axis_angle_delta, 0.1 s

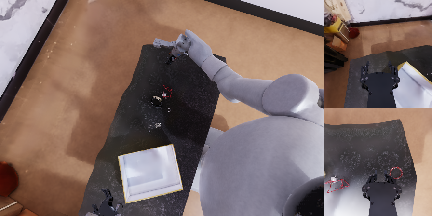R 420 -518 55, 34 -1 -94, 0 -100 1, 26. L 458 324 228, 80 -11 -59, -15 -99 -2, 69. Camera 287 -37 1021, 6 -17 -98, -94 -35 0

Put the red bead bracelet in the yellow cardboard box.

right position: -0.6 -3.4 -0.4; rotation: 0.00 -0.24 -0.97 12.5; gripper: 2.6
left rotation: -0.40 0.86 -0.30 0.1
